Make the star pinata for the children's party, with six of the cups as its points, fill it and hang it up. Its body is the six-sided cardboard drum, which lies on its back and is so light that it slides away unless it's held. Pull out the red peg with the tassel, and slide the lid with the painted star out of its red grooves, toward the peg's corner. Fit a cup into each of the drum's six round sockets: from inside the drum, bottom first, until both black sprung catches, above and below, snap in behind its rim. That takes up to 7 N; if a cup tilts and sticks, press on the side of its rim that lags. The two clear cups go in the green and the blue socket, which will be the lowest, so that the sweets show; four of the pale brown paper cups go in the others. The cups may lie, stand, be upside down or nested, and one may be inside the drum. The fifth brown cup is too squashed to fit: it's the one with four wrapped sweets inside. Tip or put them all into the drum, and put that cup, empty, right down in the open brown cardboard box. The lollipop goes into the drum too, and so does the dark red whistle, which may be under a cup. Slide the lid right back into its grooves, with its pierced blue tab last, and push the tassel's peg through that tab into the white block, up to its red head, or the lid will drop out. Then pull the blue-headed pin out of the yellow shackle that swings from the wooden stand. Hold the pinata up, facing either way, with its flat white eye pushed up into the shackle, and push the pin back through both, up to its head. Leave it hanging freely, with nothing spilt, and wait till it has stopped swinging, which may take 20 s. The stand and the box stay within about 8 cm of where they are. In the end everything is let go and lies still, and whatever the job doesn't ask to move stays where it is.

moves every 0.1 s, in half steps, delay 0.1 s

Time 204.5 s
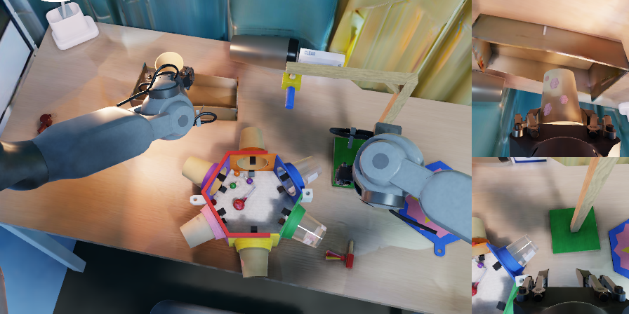C566 R566731340506595531598500480045e621627258 L467738416493565576401502488063e410654309

L487550505
L489554498
L492542502
L493532503
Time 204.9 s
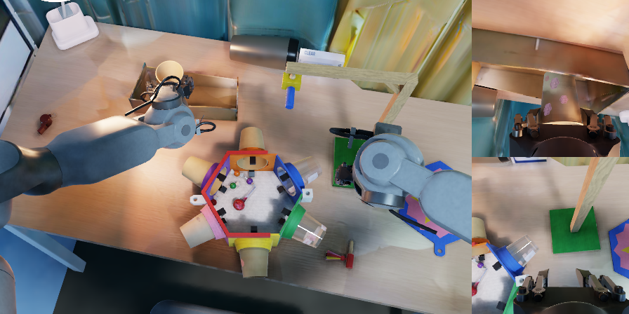C566 R566731340506595531598500480045e621627258 L466747417492564576401501489063e413658309

L492526502
L492520502
L494518501
L494514501
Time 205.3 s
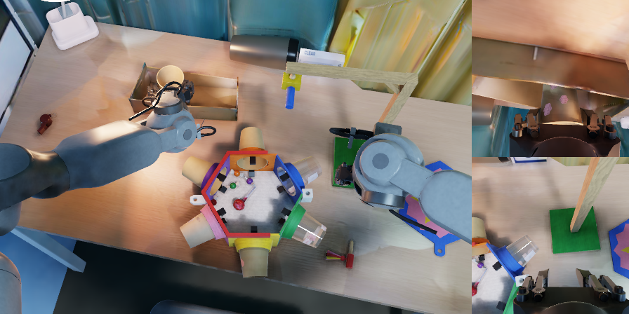C566 R566731340506595531598500480045e621627258 L466752417492564576401501488063e416661308

L492514502
L494514501
L494514501
L494512501
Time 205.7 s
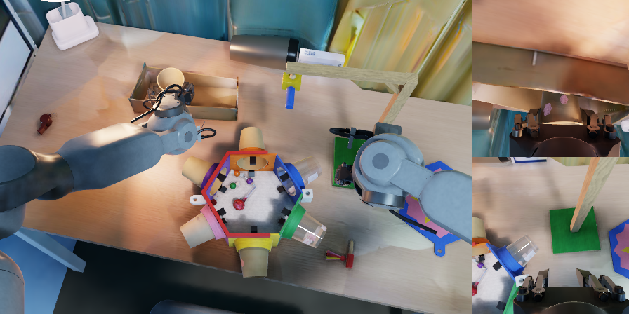C566 R566731340506595531598500480045e621627258 L466754417492564576401501488063e417662308

L494506501500498502527
L494502501500498502527
L496500501498500502523
L492502500498500502507
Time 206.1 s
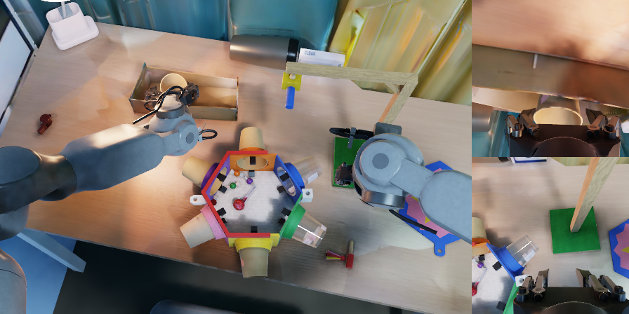C566 R566731340506595531598500480045e621627258 L466755417491564576401500488085e418663308

L492500502
L494498501
L494498501
L494498503
L494498503
L494498501
L494500501
L494500501
L494500501
L494500501
L494500501
L496498503
L496498503
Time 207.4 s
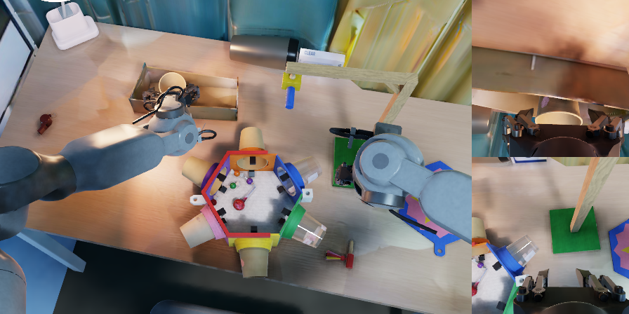C566 R566731340506595531598500480045e622627257 L466756417491564576401500488089e417662308

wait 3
R528512499508500498500 L501476484
R555524498516500497500 L502452469
R573538486515502495500 L513440461
R573540486514502497506 L499454462496506501500
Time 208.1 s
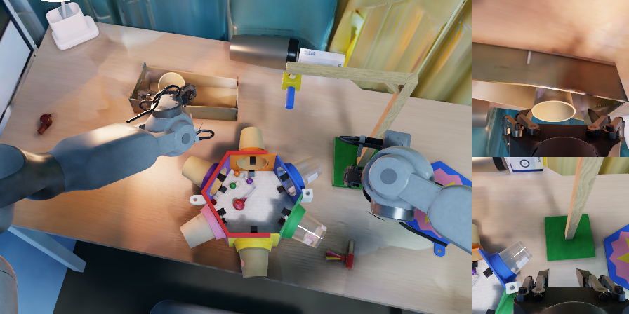C566 R572733342508592539598500481045e624629252 L464750414489564576401498487089e412659308

R571538486514500497506 L475468466493510503500
R573538486516502497500 L457474470491512508500
R570540484516502497500 L451492477491514508489
R572540484514502497500 L448506486490514510489
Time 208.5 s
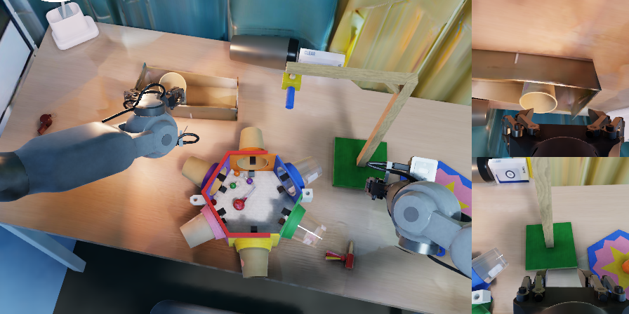C566 R585739342509586550598500481050e629632241 L457744407492568573400494494087e401652305

R575540485514502497500 L435514490488514512493
R577538487515502495506 L438510494488514511492
R577540485515502495506 L433510493488512511493
R575540485514502497500 L434512495490514510495
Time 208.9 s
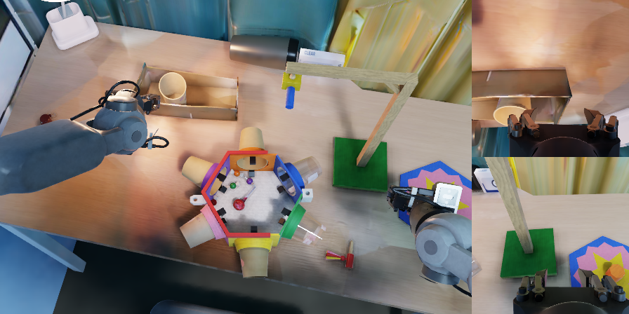C566 R599745341511578561598500482053e632634232 L444746405493574567401486505075e393648302

R577540485513502495500 L432512495490514512492
R577540487515502495500 L427512494488512512493
R573542486513502495500 L432512495490512512495
R576542483513502495500 L428512496490512512492
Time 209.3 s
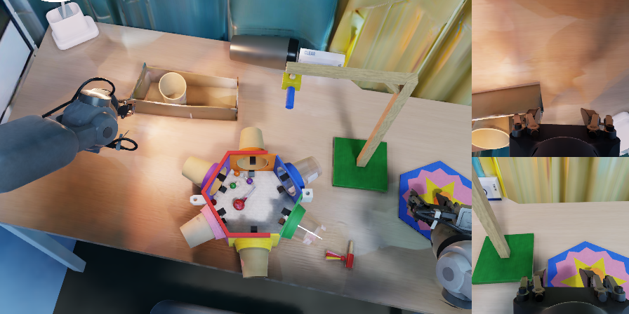C566 R612751341513570571598500482055e633636227 L431749403494579561404479517066e388644298

R573540488515502495500 L429514493488512511493
R575542485515502495500 L428510496488512512495
R544530487506500497500 L426510496488512512500
R516518489 L427514494488514512500
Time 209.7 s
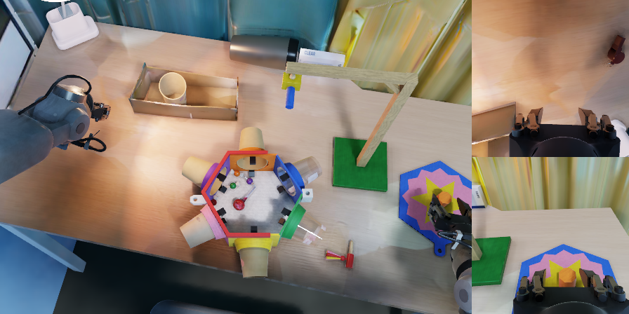C566 R626757340515561578598500481055e633639226 L417752402493583555408474528059e385641296

L428512496490512512500
L428512496490512512500
L428512496490512512500e503480507
L430510495490510510500e506480509
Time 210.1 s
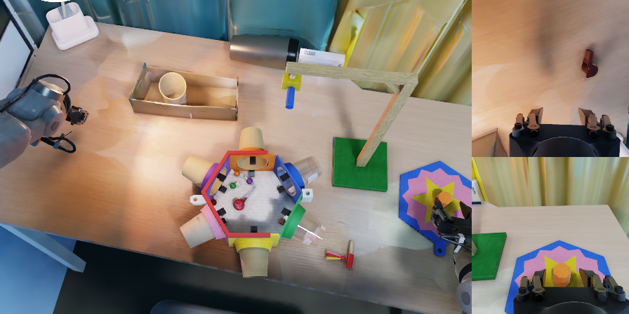C566 R627759339516561578598500481055e633639226 L403755400491587548414469540059e383638296

L457504500493508507500
L465502501495506507500
L471506498495506507500
L467506498495504507500
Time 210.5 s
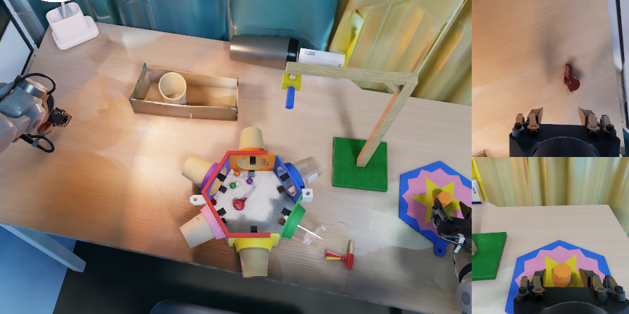C566 R627759339515561577598500481055e633639226 L394757399489589544418467546059e384636297

L473506499495506505500
L480502502496504503500
L482500501498502502500
L488500502498504502500
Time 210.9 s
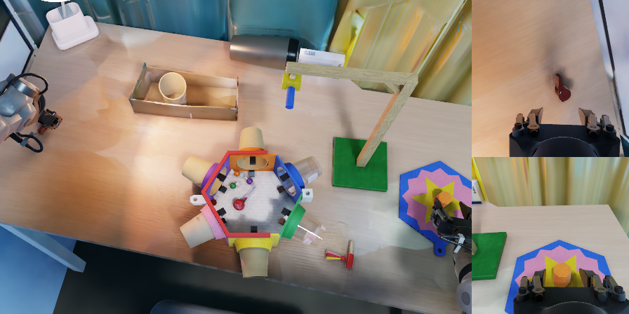C566 R627759339515561577598500481055e633639226 L389758399488590541420466550059e385635297

L490502502
L490502502498502502500
L492502500e510490508
L492502500498504502500e508490509
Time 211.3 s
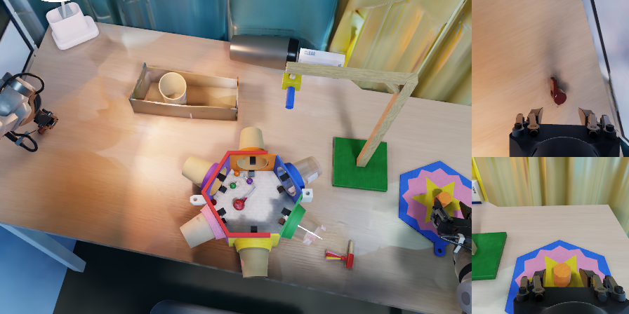C566 R627759339515561577598500481055e633639226 L387758398487591541421466551059e385635298

L492500502
L496500501
hold
hold
